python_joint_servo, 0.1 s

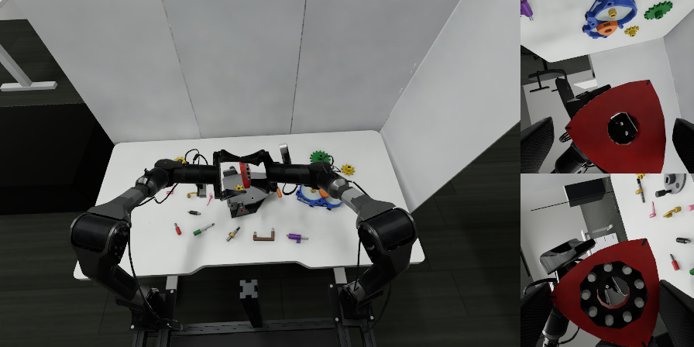R joints 24 95 -59 94 48 -16, 331 -2 262, 29 92 -27, -27 -19 -94, 86. L joints -15 94 -61 -83 60 -50, 320 26 252, 15 -93 -34, 97 6 24, 99. Camera -154 -43 970, 56 1 -83, -2 -100 -2
right.servo_j([0.416, 1.662, -1.024, 1.642, 0.845, -0.283])
right.gripper.move(0.086)
left.servo_j([-0.270, 1.646, -1.063, -1.449, 1.039, -0.881])
left.gripper.move(0.099)

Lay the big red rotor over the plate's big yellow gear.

right.gripper.move(0.045)
left.servo_j([-0.292, 1.661, -1.074, -1.462, 1.009, -0.878])
